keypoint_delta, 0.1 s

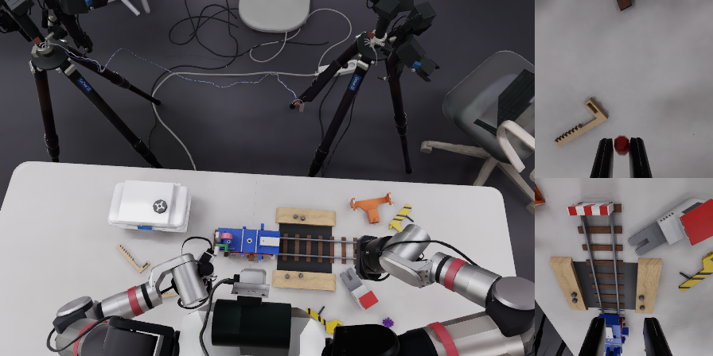R 255 1163 205, -23 97 9, -9 7 -99, 32. L -239 1263 137, -12 99 3, 89 12 -44, 12. Camera 1358, -1 93 37, 100 1 0

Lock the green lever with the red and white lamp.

R500500500500500496501500505 L513480498519490575539492562
